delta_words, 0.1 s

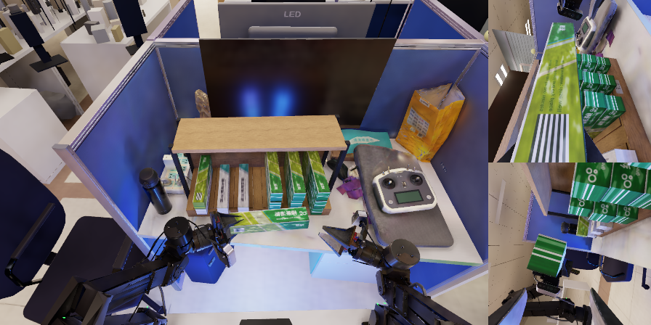R 209 663 314, -87 -1 50, 8 98 16, 58. L -26 649 343, 92 2 39, 5 99 -14, 33. Camera 849, -2 75 66, 100 3 0

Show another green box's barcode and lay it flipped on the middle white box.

R down 3 away 16 tipaway 5 cw 6 tipright 4 close 1 L left 11 up 3 away 17 tipnear 8 ccw 8 tipright 3 close 33
